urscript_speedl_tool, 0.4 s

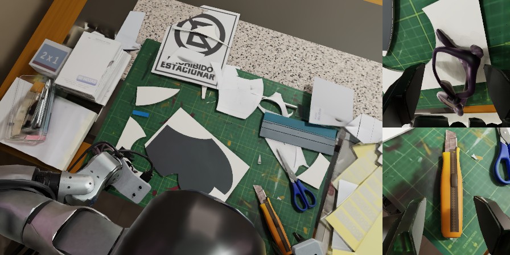R 207 664 -60, -25 72 65, 94 1 34, 47. L -173 695 106, -6 99 15, -65 8 -76, 60. Camera 718, 0 96 29, 100 0 0

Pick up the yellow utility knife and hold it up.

speedl(in_tool([0.000, 0.000, 0.000, 0.00, 0.00, 0.00]), a=5) # right
rq_move(109) # right
speedl(in_tool([-0.001, -0.005, -0.002, -0.01, 0.02, -0.01]), a=5) # left
rq_move(53) # left
